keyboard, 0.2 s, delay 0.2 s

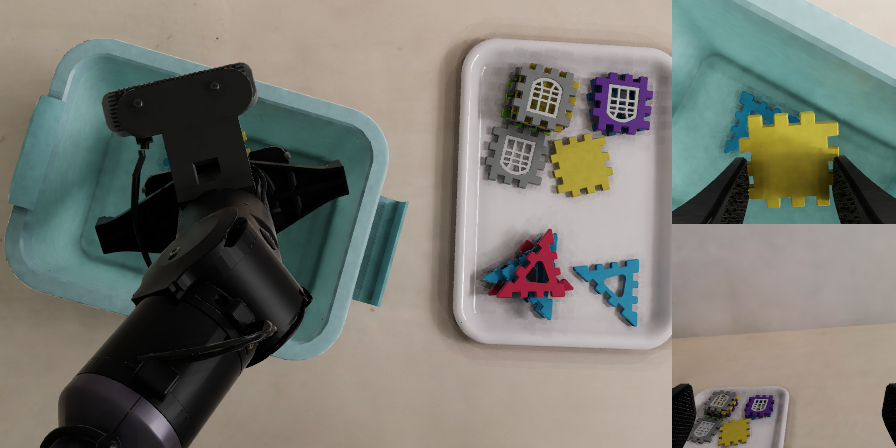R 381 504 -90, -7 12 99, 99 12 6, 100. L -42 635 65, -8 94 34, 97 0 24, 44. Camera 729, 7 100 5, 100 -7 0

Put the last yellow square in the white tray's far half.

L> d23 r14 w4 i1 e7 x7
